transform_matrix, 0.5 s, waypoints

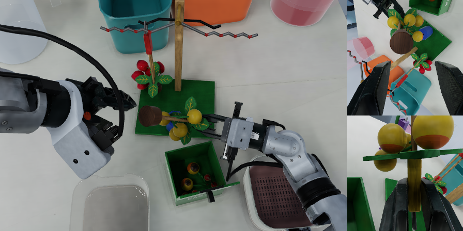R 338 -100 140, 41 90 -13, 82 -30 49, 12. L 288 30 293, 26 -56 -79, -22 76 -61, 49. Camera 80 -32 682, 45 -4 -89, -9 -100 0
right matrix: -0.403 0.821 0.405 0.338 0.305 -0.297 0.905 -0.100 0.863 0.488 -0.131 0.140; gripper: 0.012
left matrix: -0.941 -0.216 0.262 0.288 -0.330 0.762 -0.558 0.030 -0.079 -0.611 -0.788 0.293; gripper: 0.049

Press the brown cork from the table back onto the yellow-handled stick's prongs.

right matrix: -0.405 0.820 0.404 0.338 0.305 -0.295 0.905 -0.100 0.862 0.490 -0.131 0.140; gripper: 0.000
left matrix: -0.943 -0.215 0.253 0.290 -0.324 0.760 -0.563 0.047 -0.071 -0.613 -0.787 0.295; gripper: 0.050
